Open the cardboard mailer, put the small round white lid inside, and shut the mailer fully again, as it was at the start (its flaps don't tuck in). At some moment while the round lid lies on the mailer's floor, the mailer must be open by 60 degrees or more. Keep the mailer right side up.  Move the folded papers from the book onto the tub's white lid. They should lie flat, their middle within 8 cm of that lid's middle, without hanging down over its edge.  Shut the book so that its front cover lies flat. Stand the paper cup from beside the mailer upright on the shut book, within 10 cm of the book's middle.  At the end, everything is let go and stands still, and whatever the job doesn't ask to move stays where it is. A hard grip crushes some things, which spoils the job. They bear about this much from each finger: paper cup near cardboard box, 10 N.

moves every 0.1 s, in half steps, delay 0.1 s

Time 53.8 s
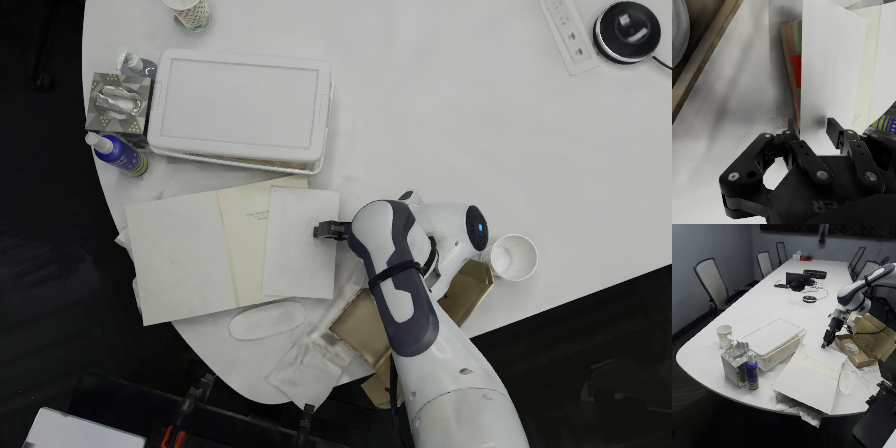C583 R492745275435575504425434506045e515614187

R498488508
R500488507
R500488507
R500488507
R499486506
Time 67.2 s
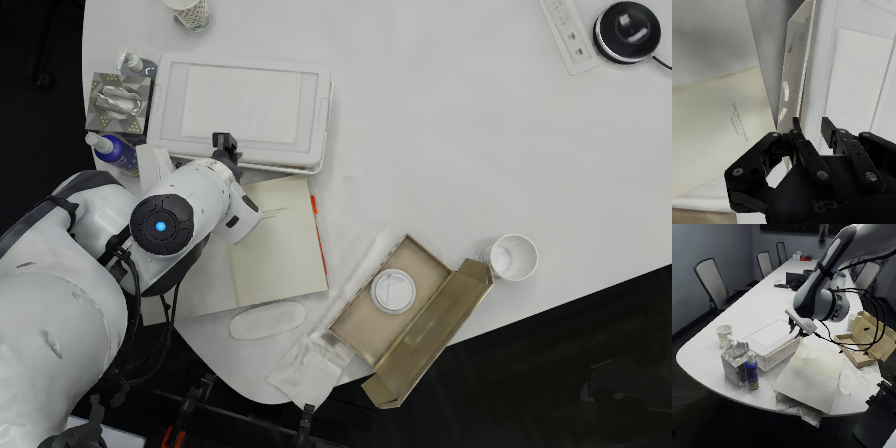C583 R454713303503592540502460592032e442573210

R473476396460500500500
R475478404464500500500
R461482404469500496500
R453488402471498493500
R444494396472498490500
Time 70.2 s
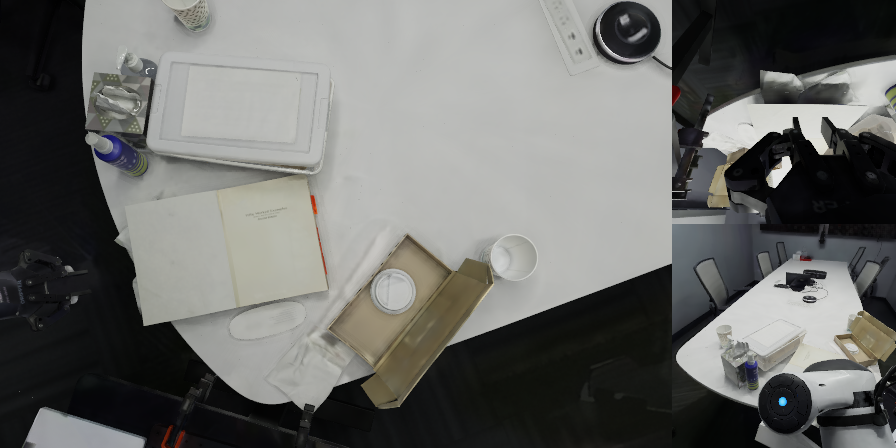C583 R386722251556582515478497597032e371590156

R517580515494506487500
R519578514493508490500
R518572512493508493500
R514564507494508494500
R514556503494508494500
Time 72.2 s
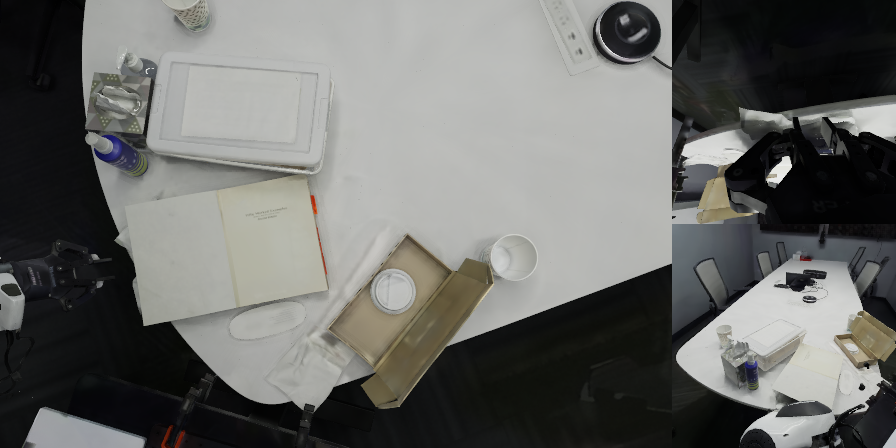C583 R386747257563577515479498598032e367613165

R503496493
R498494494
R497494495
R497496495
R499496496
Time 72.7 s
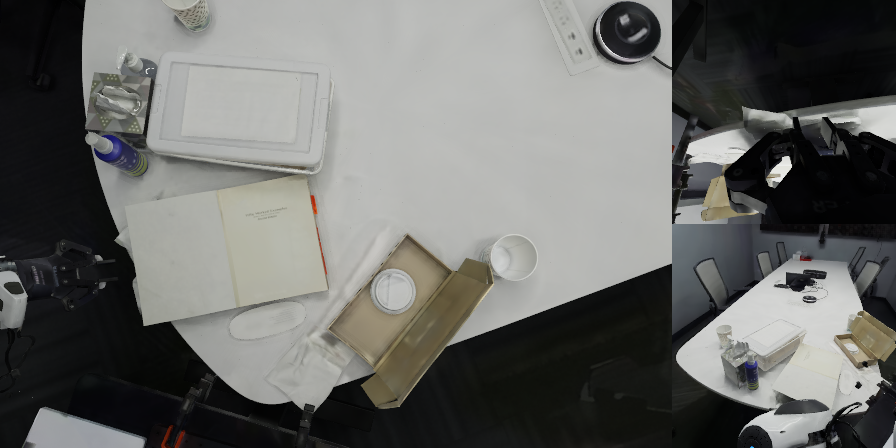C583 R387747257563576512481500598032e367613167

hold
hold
R504500499
R504500499
hold
hold
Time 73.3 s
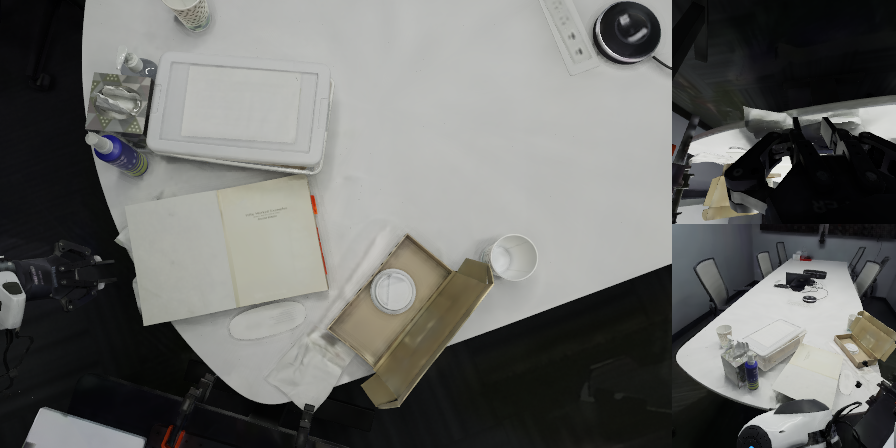C583 R387747256563577512481501598032e367612167

hold
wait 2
R514510503
R530522506
R543524510
R550524515503498498500
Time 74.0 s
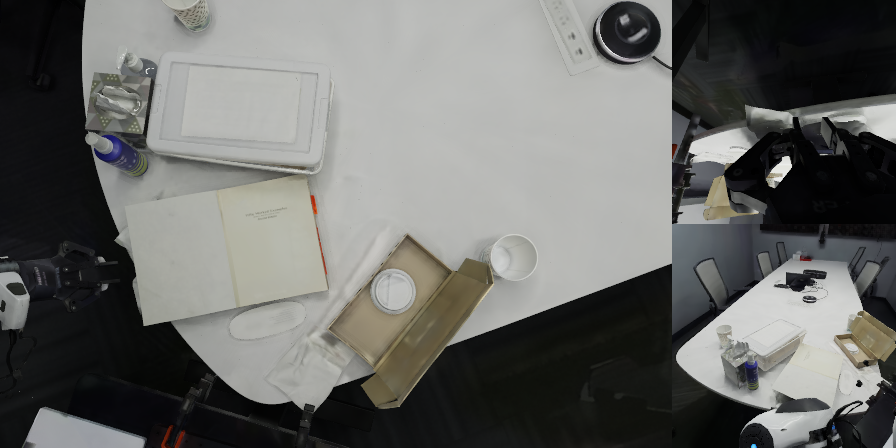C583 R390748256564576511482501598032e367612168

R548518519
R541514519502494496500
R532512520503494498500
R529510519502494499500
R523504521502494499500
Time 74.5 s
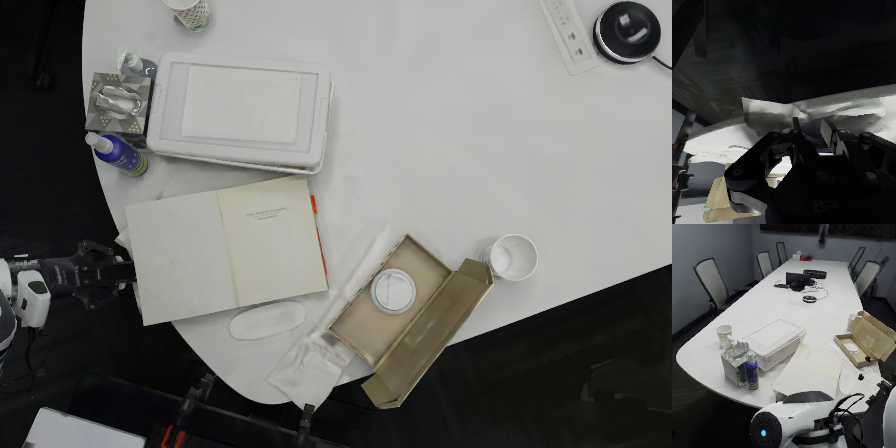C583 R397749256564576510484500599032e368612169

R520496520501492497500
R513486520501492494500
R509476518501492494500
R509460518503494491500
R509444513504494488500
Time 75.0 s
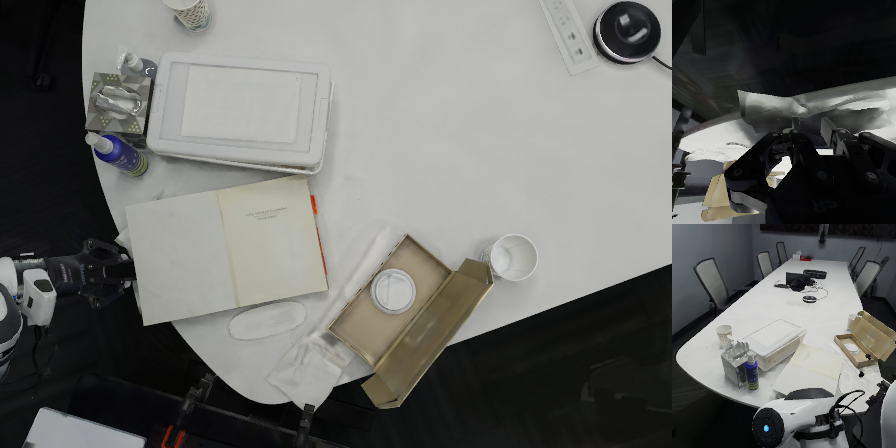C583 R399748258565575511483500599032e368612169

R514426510503494486500
R519414507503496486500
R528402506501498490500
R538396506500498493500
R556386509496498501500
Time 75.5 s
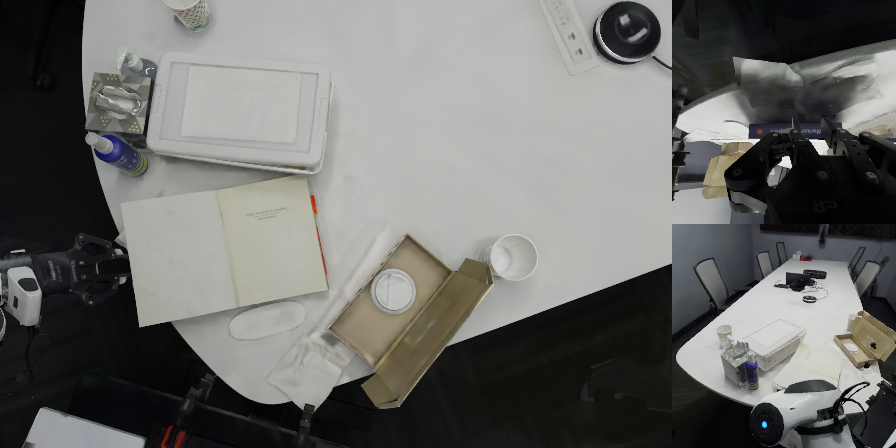C583 R402736260570570514482499598032e368607165

R571380511495498508500e532390494
R590382513493496522500
R602388514492496532500
R600412511489496538500
R594434508489498538500
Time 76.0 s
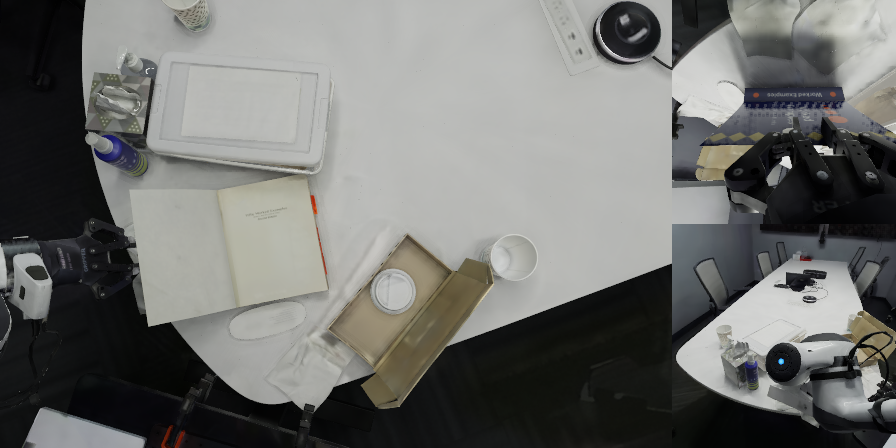C583 R418716264565574513482499598032e374590166

R583448510490496540500
R553464508494496530500
R554472513495494529500
R557478518497494528500
R572482522495494529500
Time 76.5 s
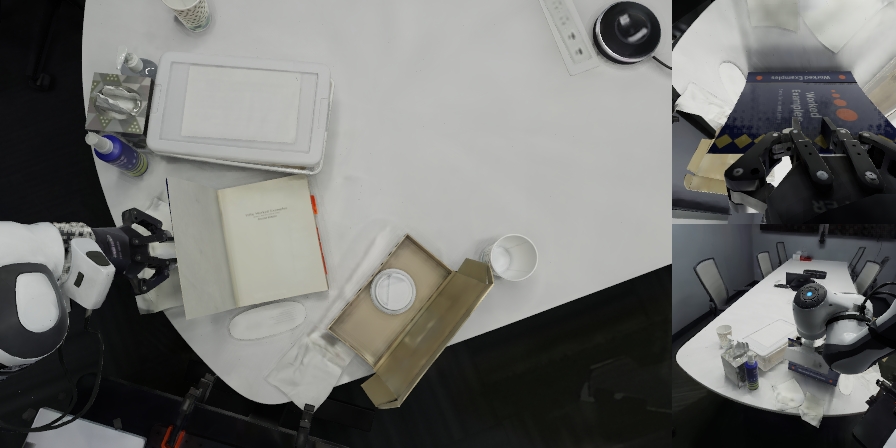C583 R434709265550586508483501599032e389573176

R556486521496496524500
R559494521498496525500
R561502524497494528500
R571510525497494533500
R557508522499496524500
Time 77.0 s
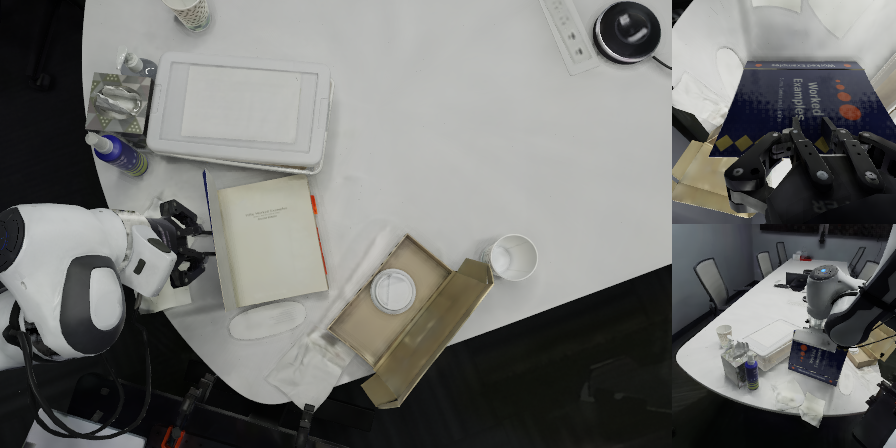C583 R447709267536593505482502598032e404565186

R561514524499492527500
R559526524499488527500
R565540527495486529500
R557530525497490521500
R555542526498484518500
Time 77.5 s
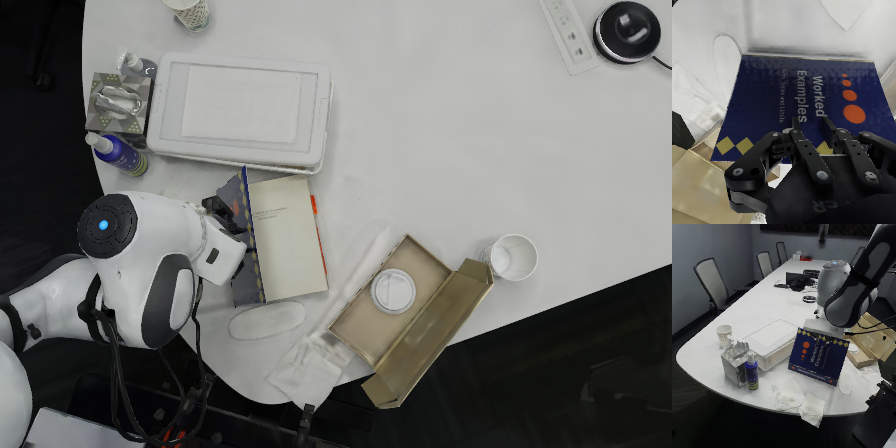C583 R459713269519598502477502597032e424562196

R550556525496478519500
R545568521497476521500
R551586519495472518500
R554600517495470515500
R544604517495470510500
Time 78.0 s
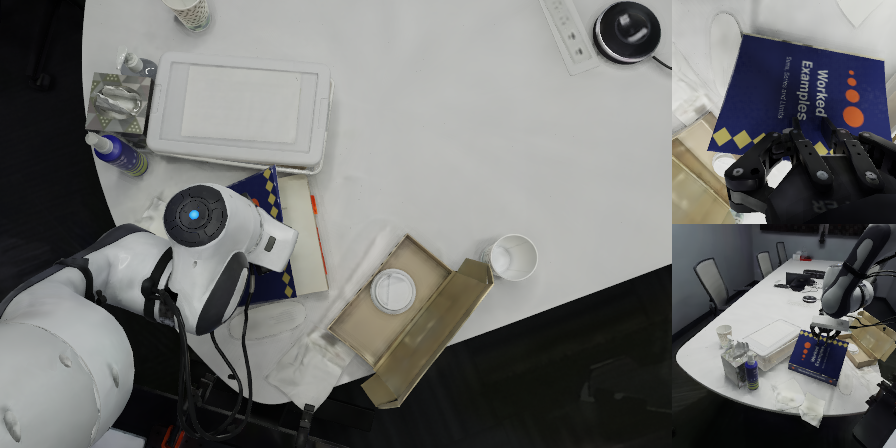C583 R467720271505600501463501593032e440565203

R533606514497474507500
R523598514498480504500
R515582512499486503500
R511572510500490500500e519556540
R511564510500492500500
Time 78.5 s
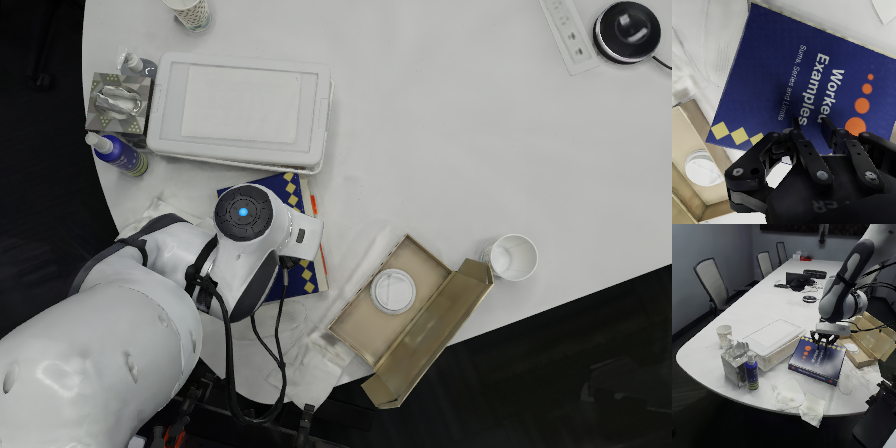C583 R472731272500600500451500587032e450573210

R512554507
R514554503
R516554502
R514554500
R514556500
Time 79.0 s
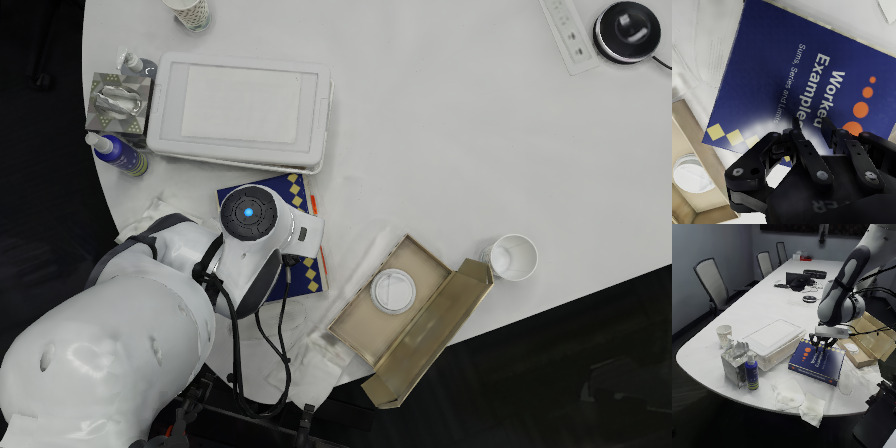C583 R472735273499600500449499586032e452576212

R513556501
R513556501
R514552500
R513546498
R513540498
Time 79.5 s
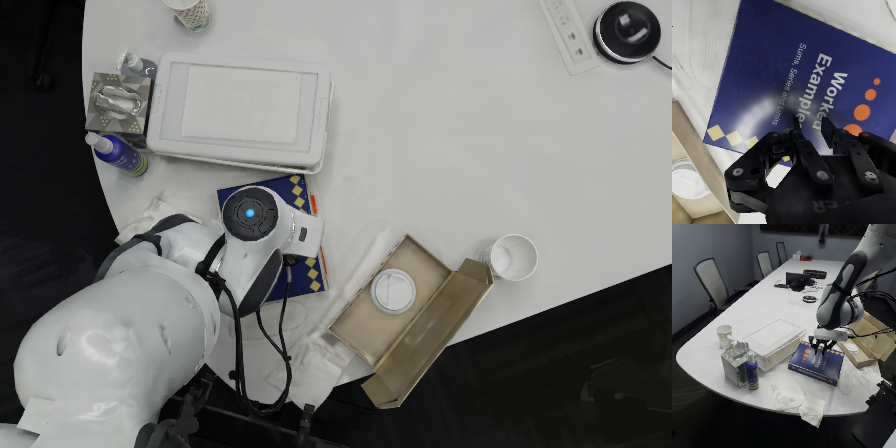C583 R472739273499600500449499586032e453579214

R513538498
R513536498
R513536498
R512534497
R509526499
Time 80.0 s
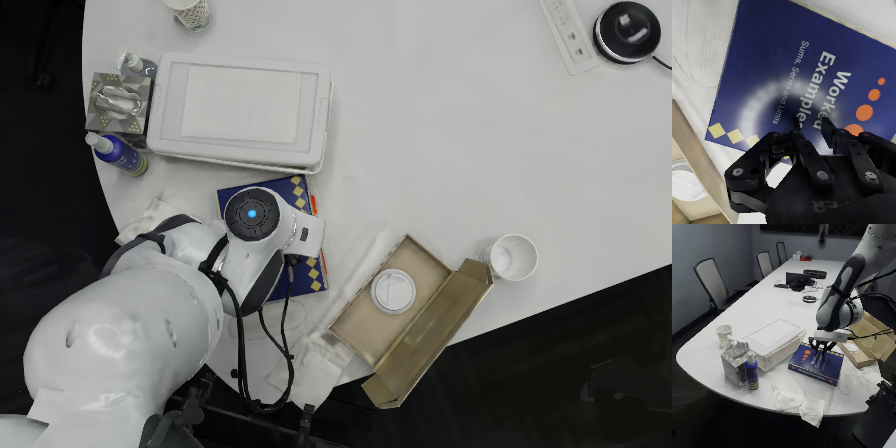C583 R472741273500600500448500586032e453580215

R506514501
R504510499
R503510498
R502510496
R502510496
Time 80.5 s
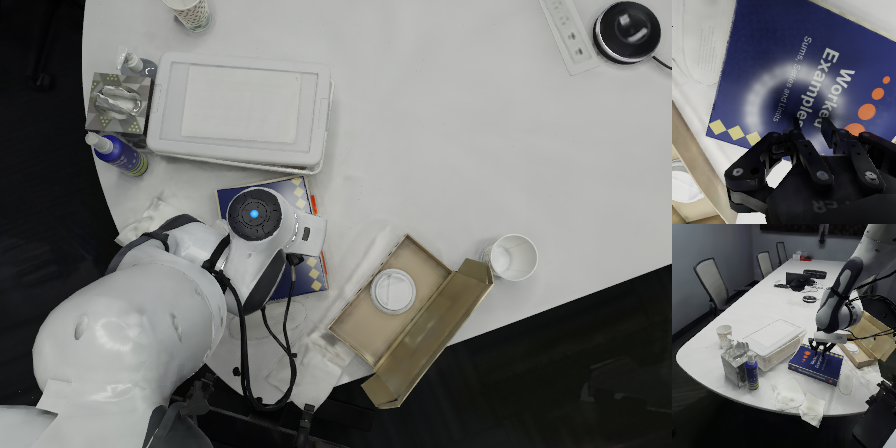C583 R473742273500600500448500585032e453582216

R502482496
R502456499
R520430487498486501508
R537406476498472501508
R551394457497460502506
R560392442497452502500
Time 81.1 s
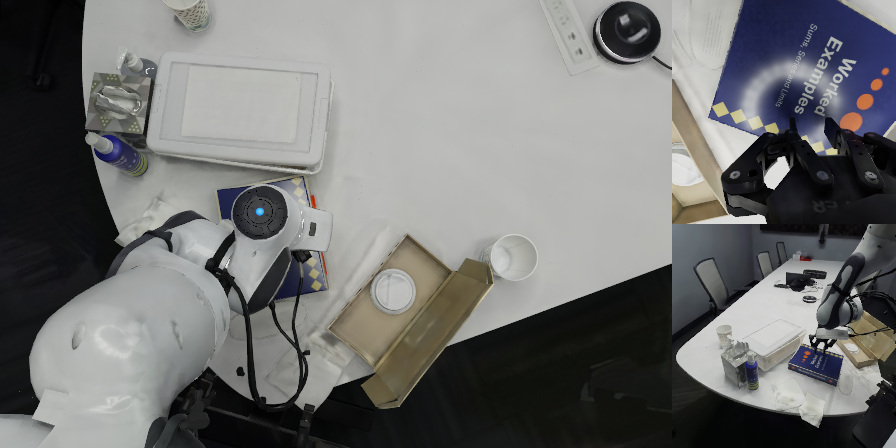C583 R477738274501600502441499581040e454579214

R563396432494448502500
R558400428494446502500
R552404430495446503500
R547406433495446503500
R546408434497446502500
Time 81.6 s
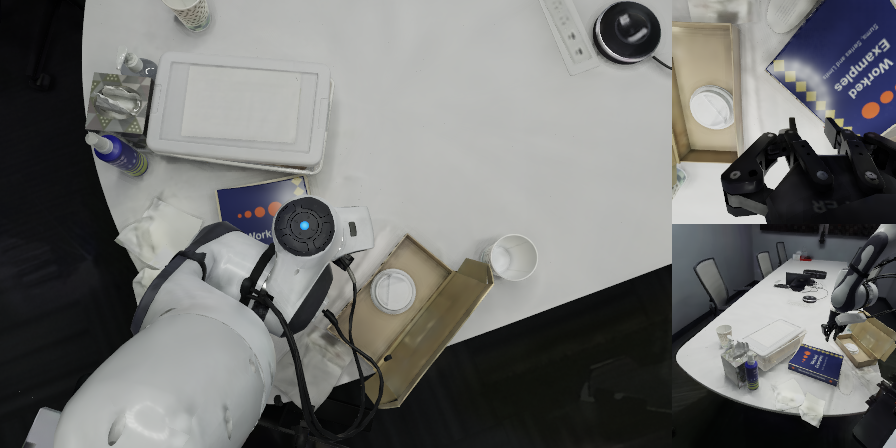C583 R492724268501600501418500557040e462569204

R544408436497444502500
R544410436497444502500
R544410436495444503500
R547412433497444502500
R549414432497444502500
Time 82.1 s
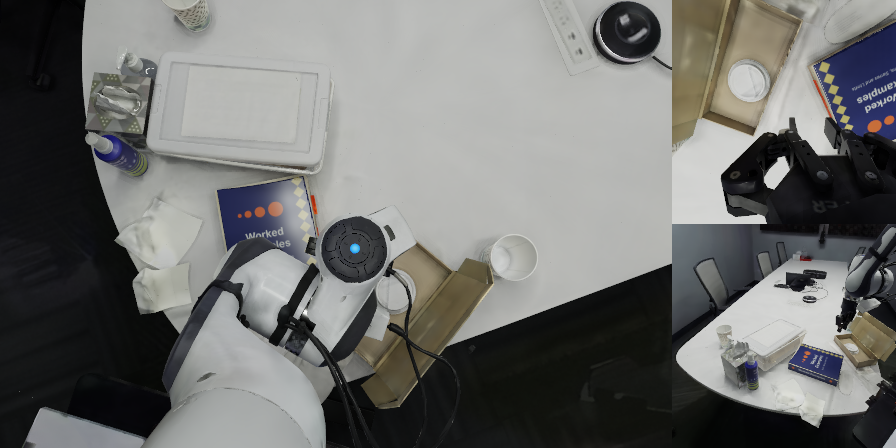C583 R505713260501600501403501525040e468561193

R550420429497446502500
R548424428497446502500
R528442441497460502500
R529448438496462501500
R532452436496458501500
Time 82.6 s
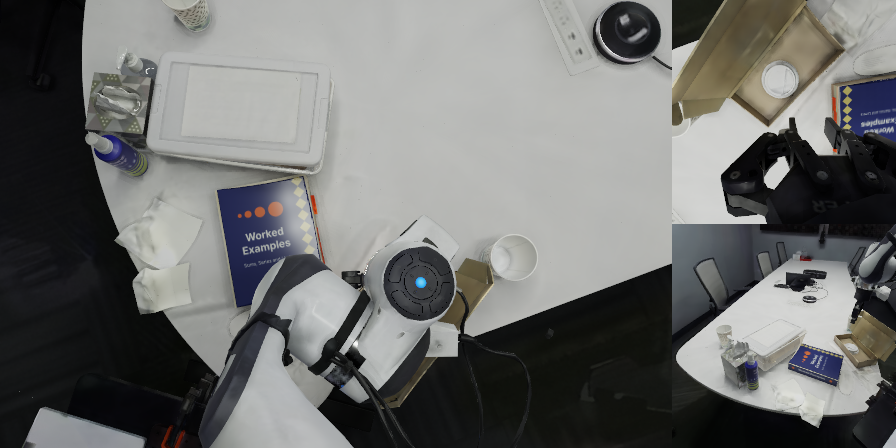C583 R519703252500600501400500494040e472555184

R522460443496464501500
R532462436497464499500
R538464430497460499500
R529466438497466502500
R533468433497464502500
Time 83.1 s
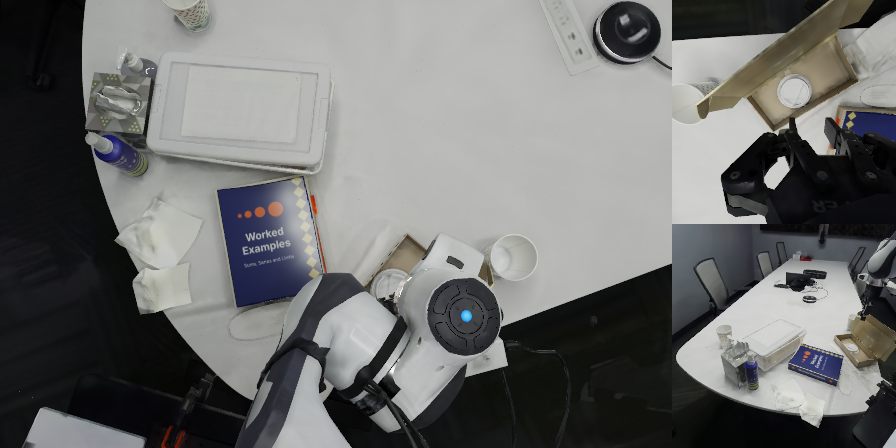C583 R530700243500600501405501469040e474554179

R538470430497460502500
R530472440498464501500
R536472438498462501500
R539472436498460501500
R532472446497466502500
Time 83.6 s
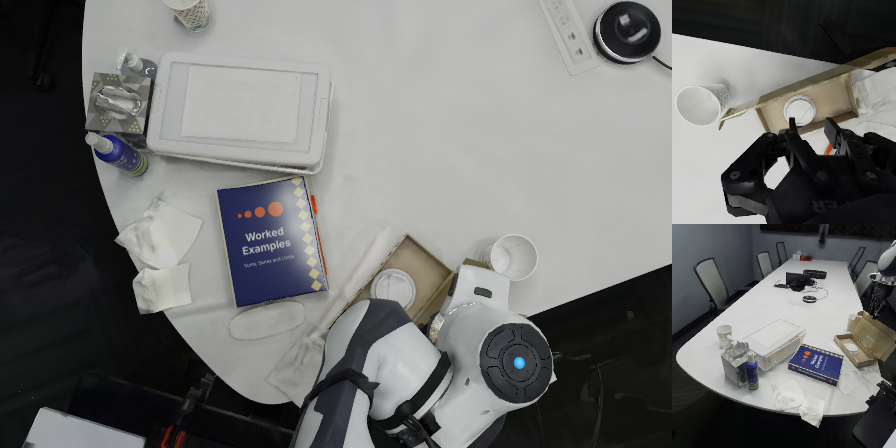C583 R539699234501600501414501449040e477553175

R537480443497466502500
R541488442497466502500
R544494443497466502500
R545516444497470502500
R545538449497474502500
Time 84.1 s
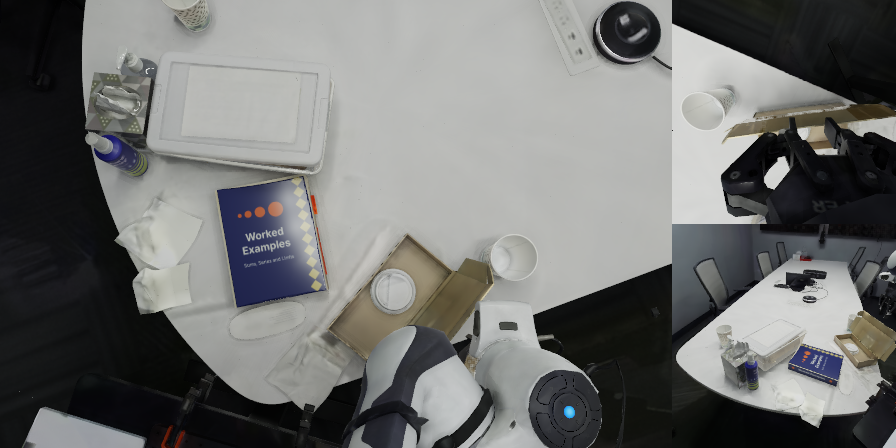C583 R550699222501600501428501431040e482554172

R543554453497478502500
R531544470498484501500e544526498
R498540504500490500500e528520506
R465532535499494498500
R455520544
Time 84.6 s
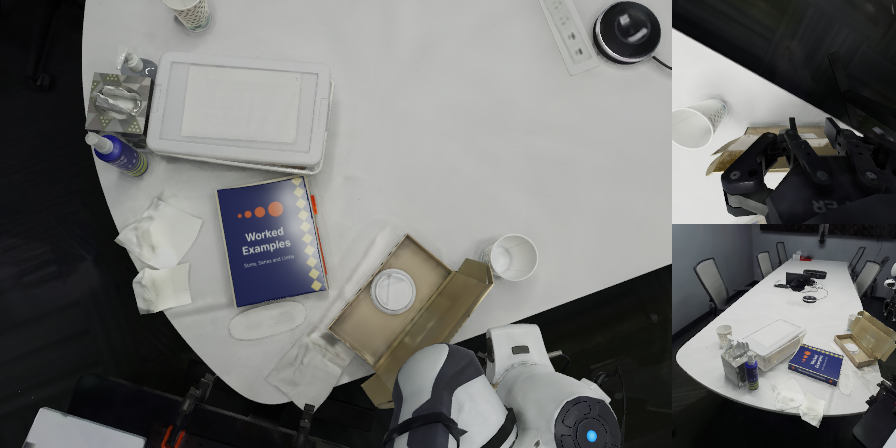C583 R555707216499600500435499424040e488558172

R440506554
R431492555
R431484548
R425486546
R422490546
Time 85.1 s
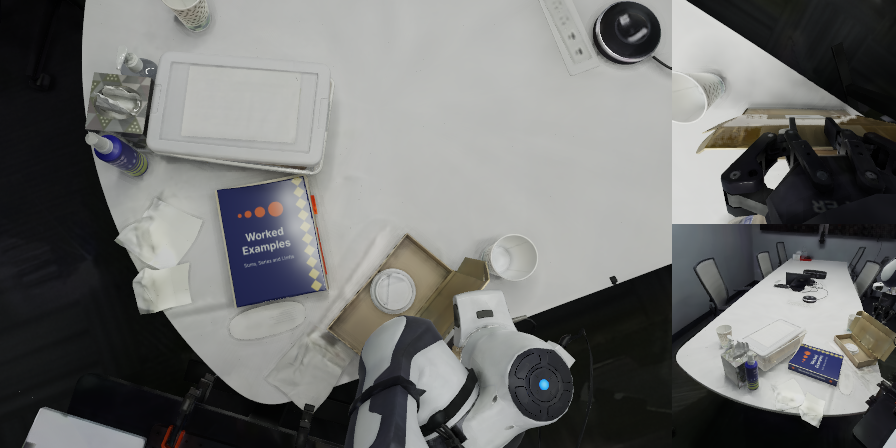C583 R544711229499600500437499423040e487560177

R425490539
R425504539
R427516538
R434522534
R438540533
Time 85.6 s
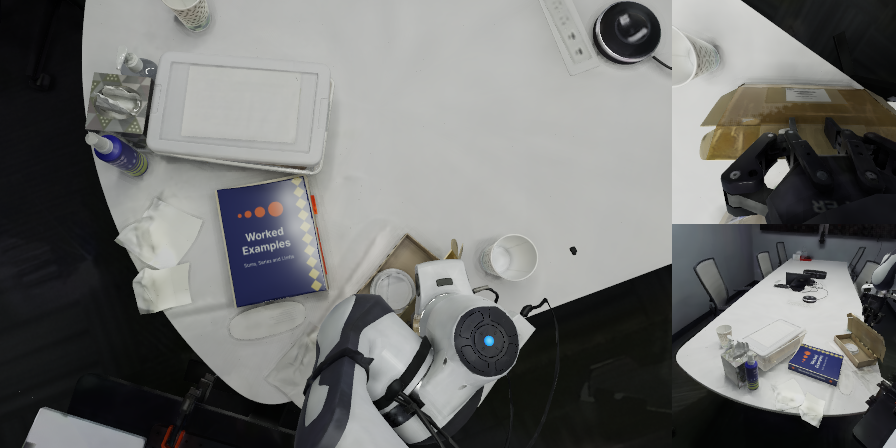C583 R533713237499600500437499423040e484561182

R443554533
R451554527
R457564526
R468564524
R476558523
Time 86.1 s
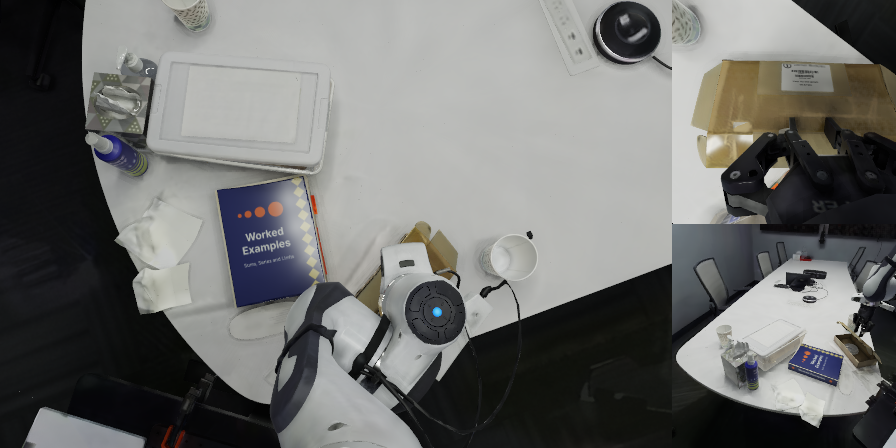C583 R523724243498600500437499423040e485566189

R485552517
R492542513e510532527
R497526509e508522516
R500520507
R500514507
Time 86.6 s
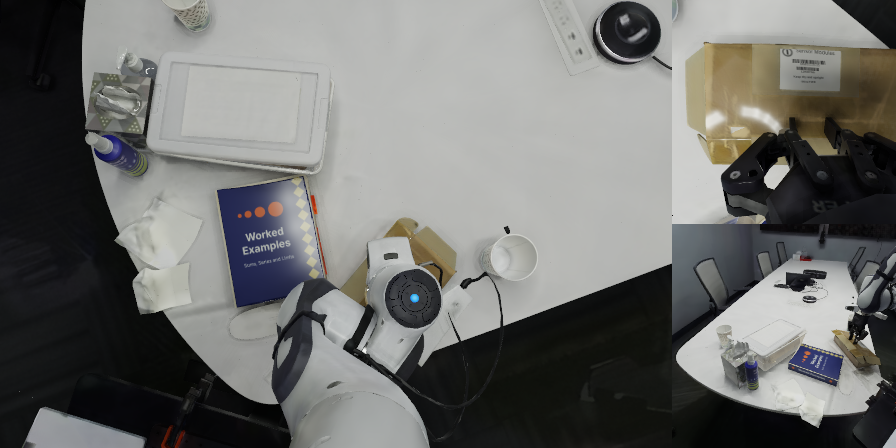C583 R519734246499600500437499423040e487573195

R499512506
R499506506
R498506504
R498506504
R498508504
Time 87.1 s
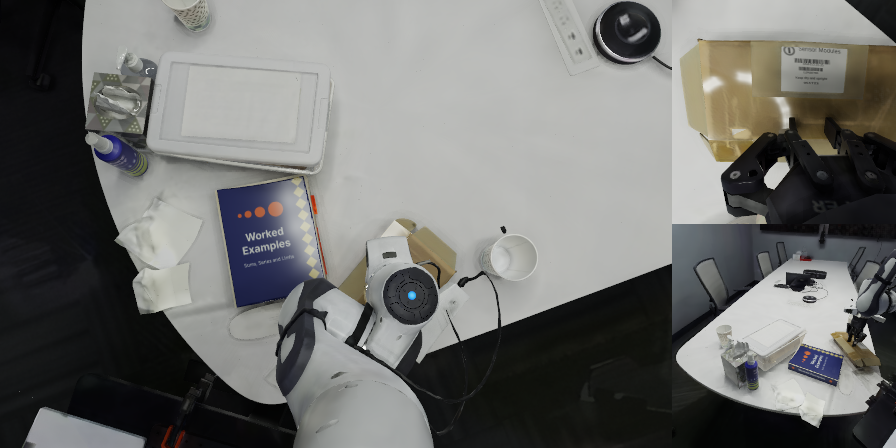C583 R519738247499600500436499423040e489576197

R496508505
R496508505
R496508505
R496508505
R496508505
R496508505
R498508504
R496508505
R496508505
R498482504
R498454501
R523442514491502487540
R545430525483502478540
R539436523481502479540
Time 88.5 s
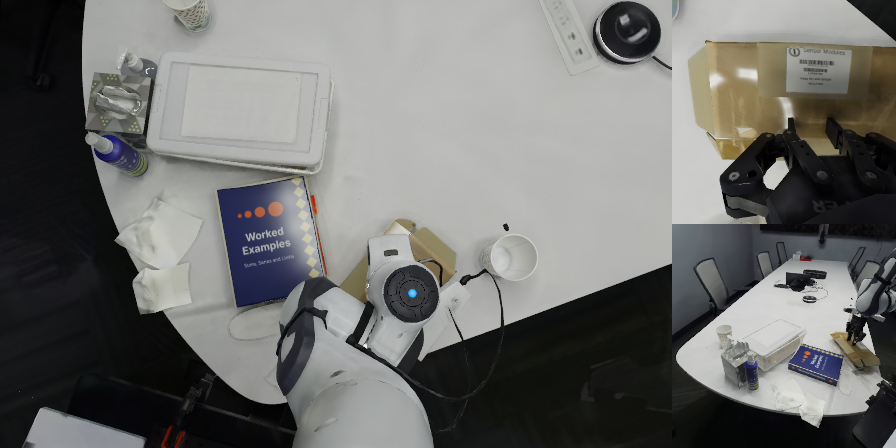C583 R523735248503600498437500423053e486576199

R545448533478504474535
R555462536473504470526
R551472527475504473516
R561482534475504469507
R573488538472506464500
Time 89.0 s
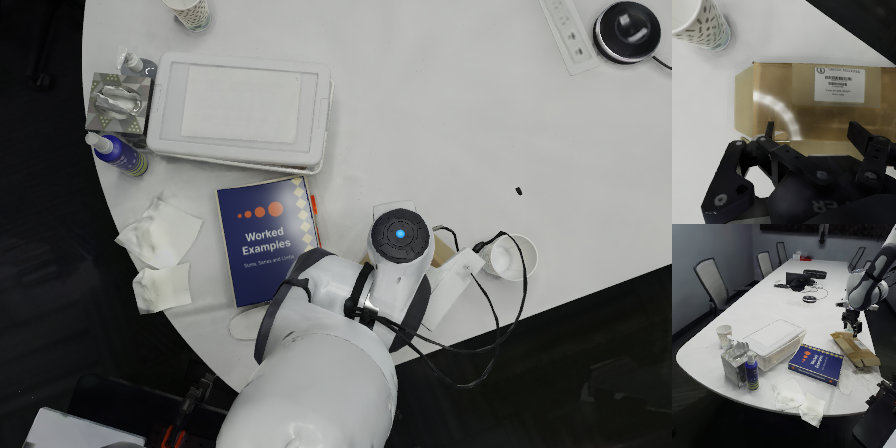C583 R530730255516598487437500422088e477577205

R562490529476506470500
R568490539474504467500
R576488543472504464500
R566486536476504468500
R573484543476504463500
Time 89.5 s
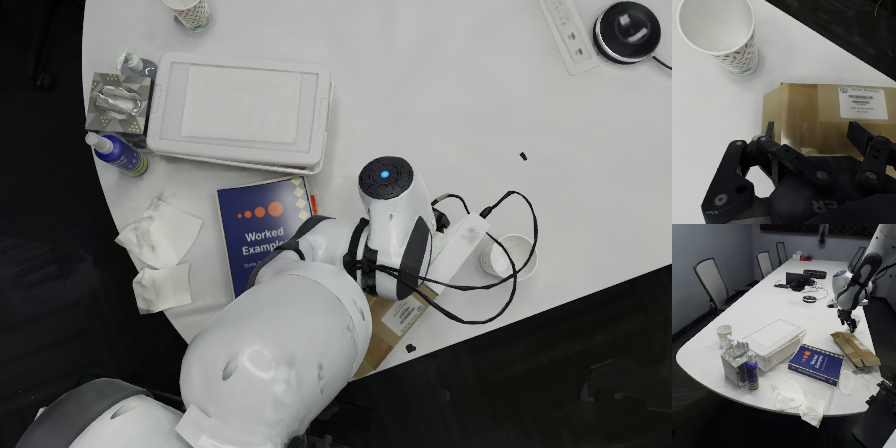C583 R541730261532591472438498422088e471586214

R580484546474506460500
R568482539477506465500
R574480547478504462500
R582478552474504457500
R572476544479504464500
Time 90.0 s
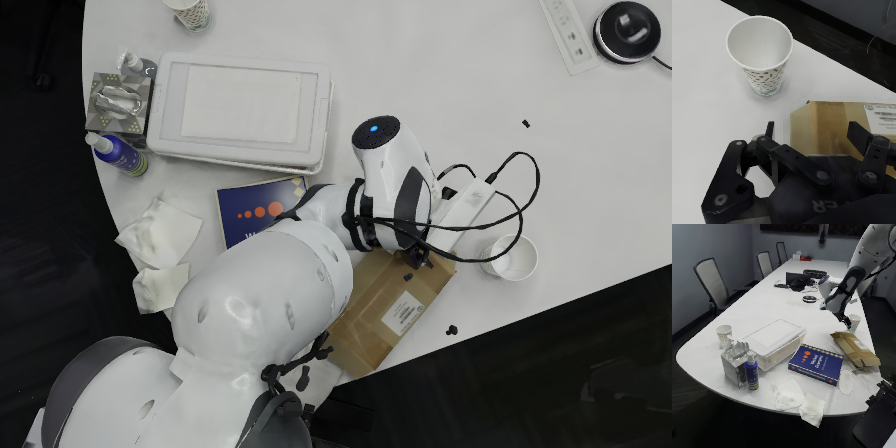C583 R552730267546579459437496422088e468601220

R577482545479504461500e509620518
R579486541478504459500
R571486535481504464500
R565496522486502468500
R557502511490502473500
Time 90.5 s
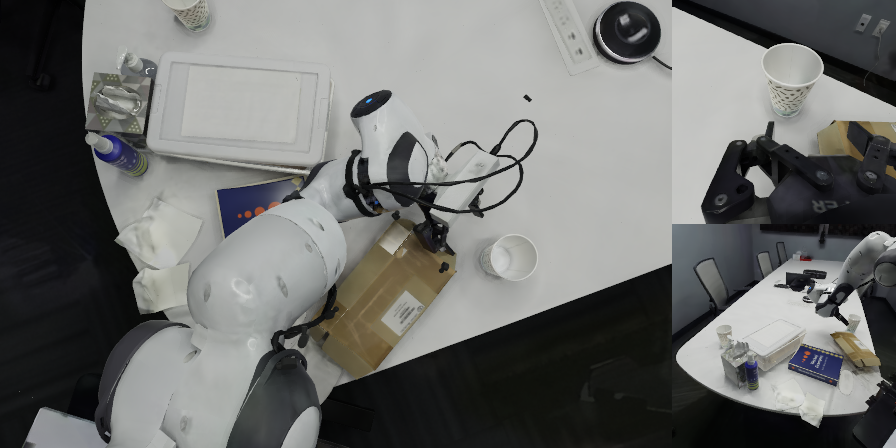C583 R563732272559562449437495422088e469621223

R552498502494504476500
R543490503496504479500
R537484505497504481500
R532478505498504482500
R529476505498504482500
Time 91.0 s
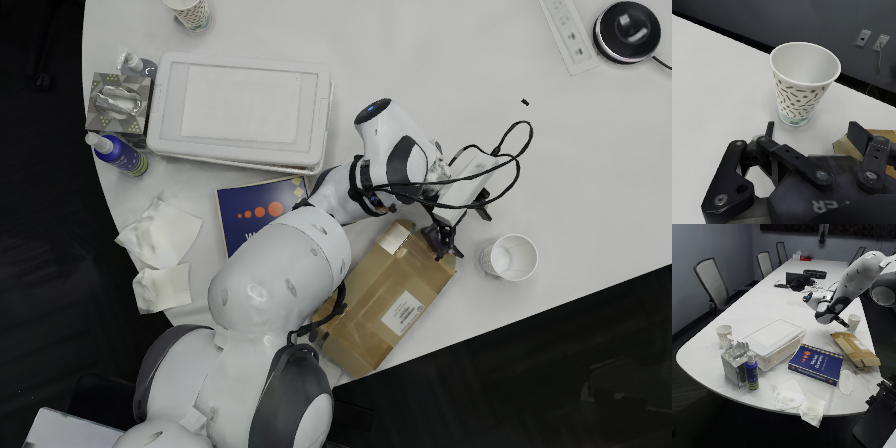C583 R568737270562556446437495422088e472633222

R528476503499504484500
R527476501501504483500
R527476501501504483500
R524470504502504484500e516514492
R520466506500504486500
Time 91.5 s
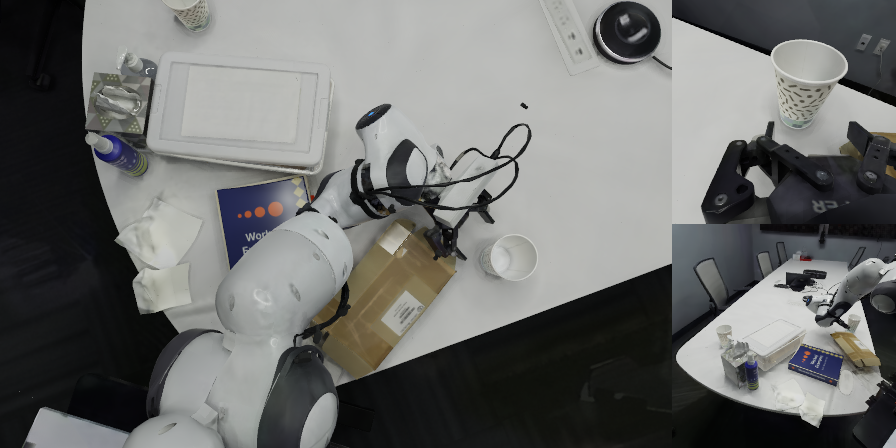C583 R570740269565553445438496422088e473638221

R516466506502506489500
R514464507504506488500
R512464507505506490500
R510466508503506491500
R506470506503506493500
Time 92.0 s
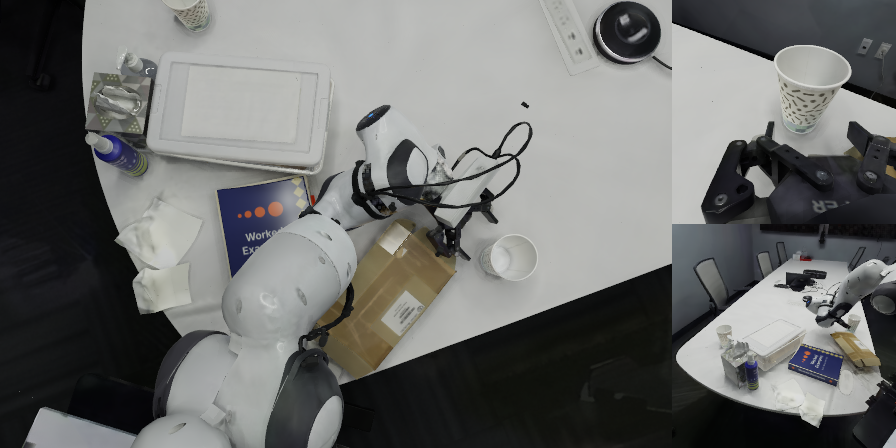C583 R572738269566551445437497422088e474639220

R505478504502504496500
R503488501
R499496498
R498498497
R496498498
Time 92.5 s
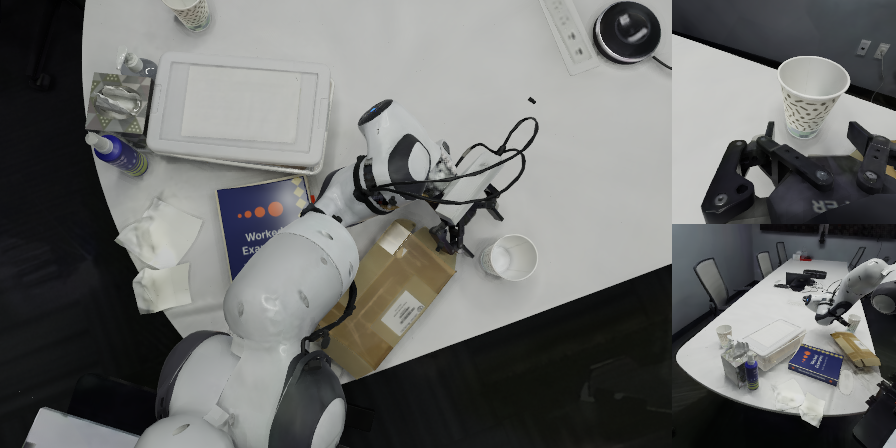C583 R573735270566550444436500423088e475639220

R497498499
hold
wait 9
R514508488
R529516474
R539520468
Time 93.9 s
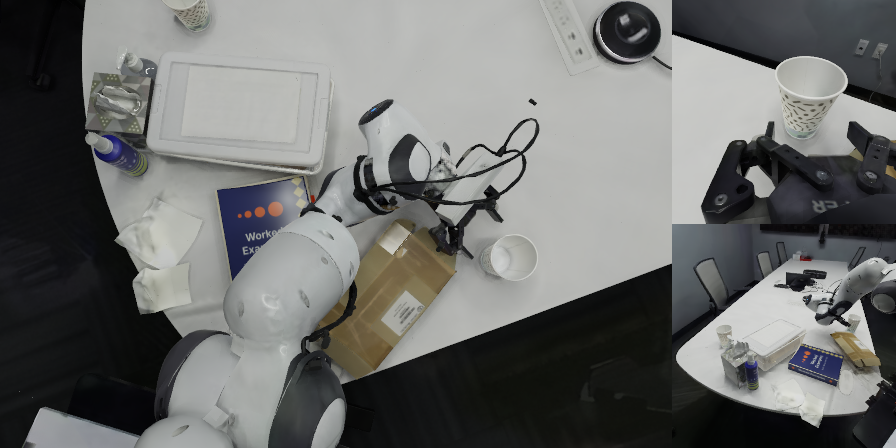C583 R573736269566550444435499424088e475639220

R547524467
R548522471
R543518479
R535516487
R529514490
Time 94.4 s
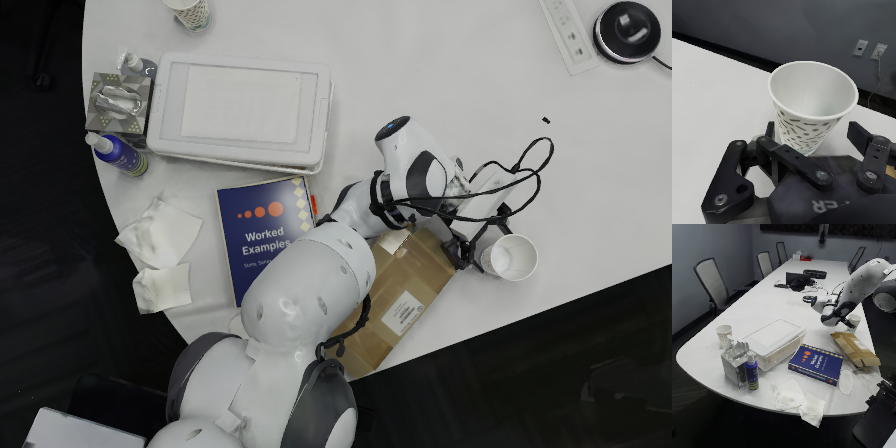C583 R579739262564550443434498425088e478639218

R526514492
R524514494
R524514494e518510488
R526514492e518510488
R523518492
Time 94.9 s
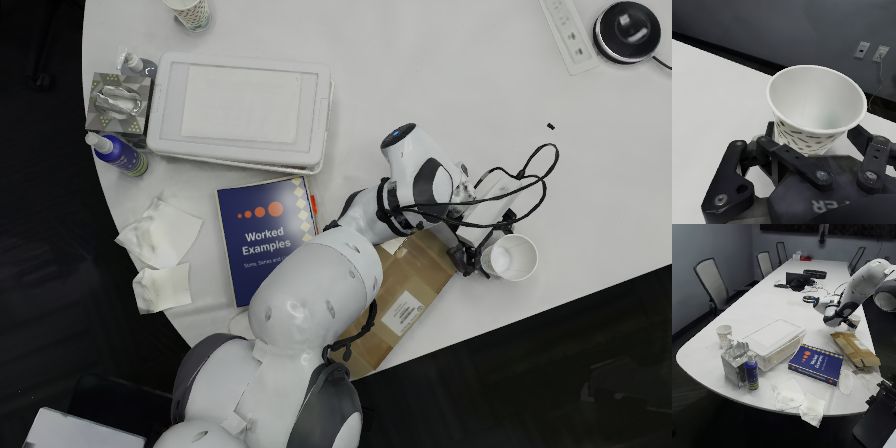C583 R581740260565550443435498424088e479639218

R520514494
R514512500506500498500
R509510503506500498500
R508510505
R509510506
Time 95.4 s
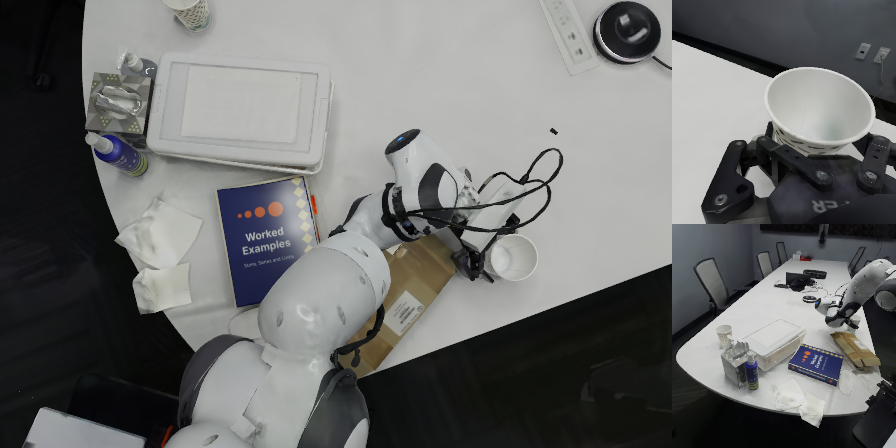C583 R583741258565549443435497424088e481639217

R509508506
R508508505
R507506503
R504506502
R502504503
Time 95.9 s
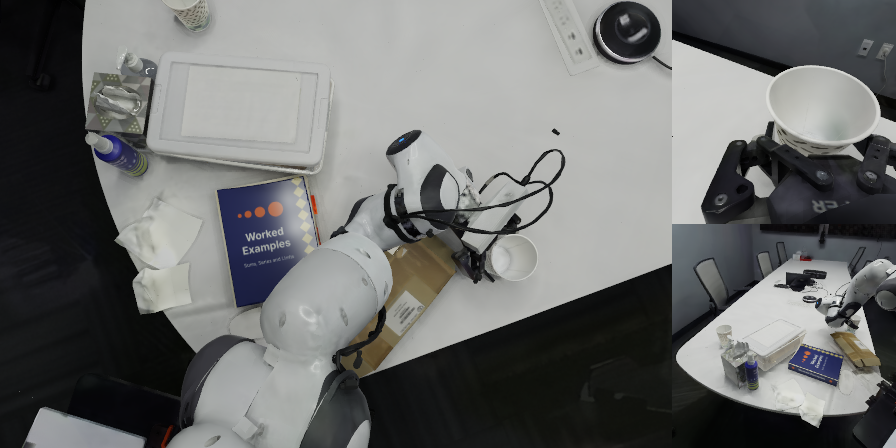C583 R584741259566551444435499424088e481639217

R502504503
R502502503
hold
hold
hold
hold
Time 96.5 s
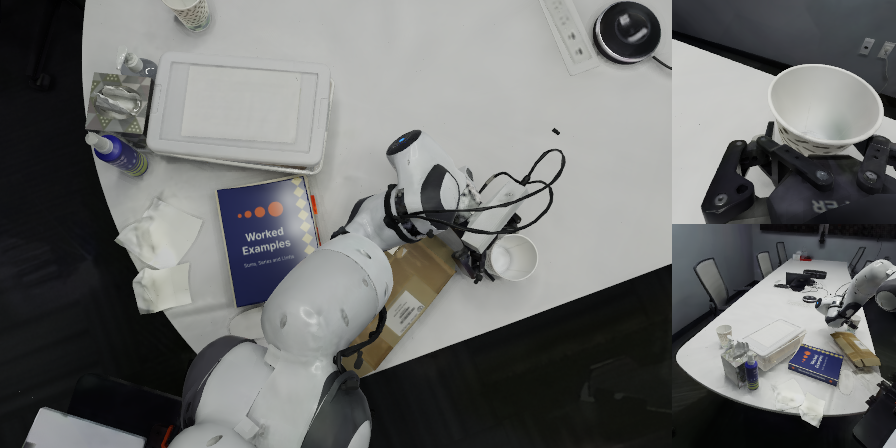C583 R584742259566551444435500424088e482640216

hold
hold
hold
hold
R499498498497500499491
R499498498497500499491
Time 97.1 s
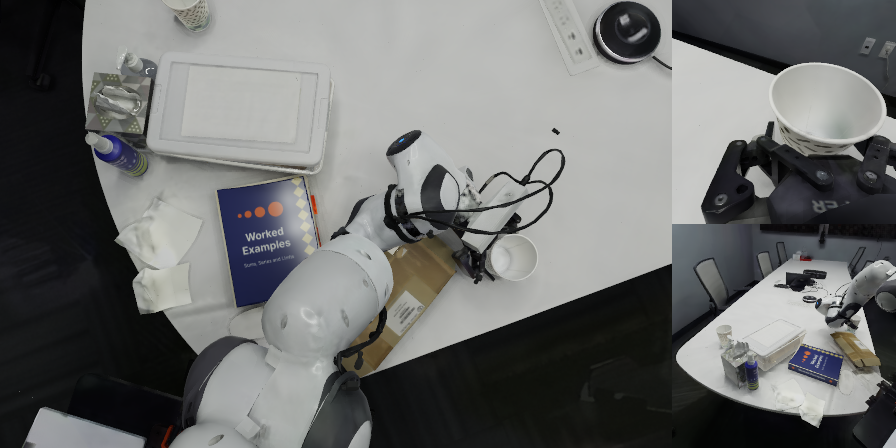C583 R584742259566551445436500424085e482640216

R499498498497500499494
hold
hold
hold
hold
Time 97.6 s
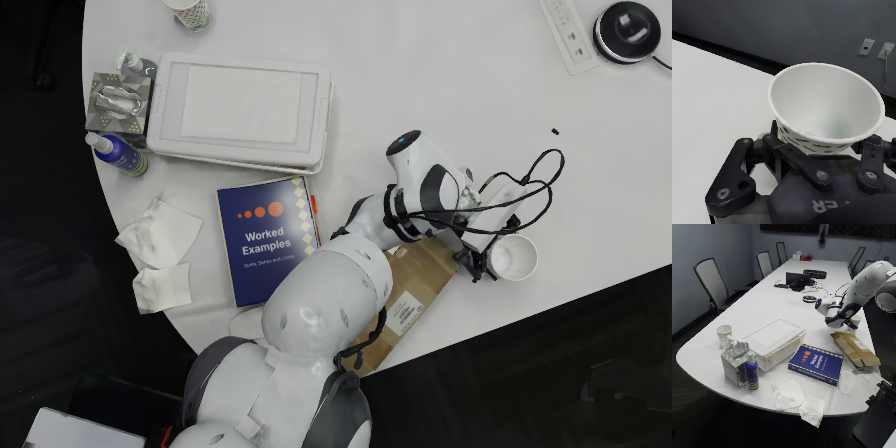C583 R584742259566550444435500424079e482641216

hold
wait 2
R500486500
R499474498
R497462499
R494452499
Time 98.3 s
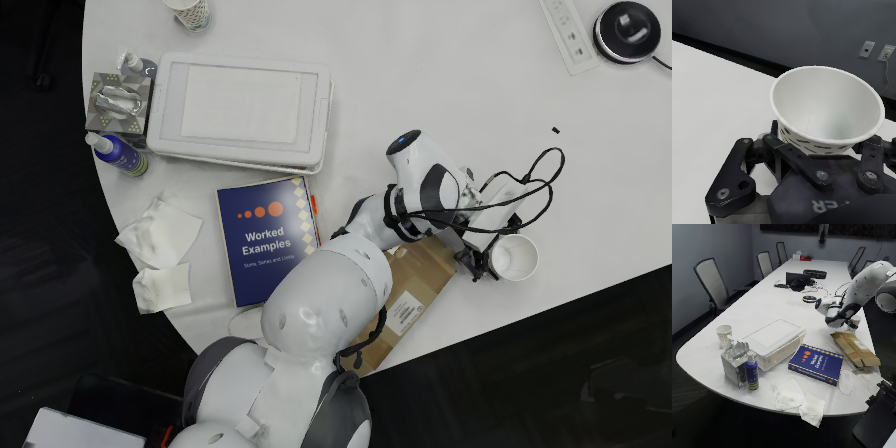C583 R585741259567549444436500423079e482640216

R492440495
R490430492
R489416490
R486404490
R482398488503500505500
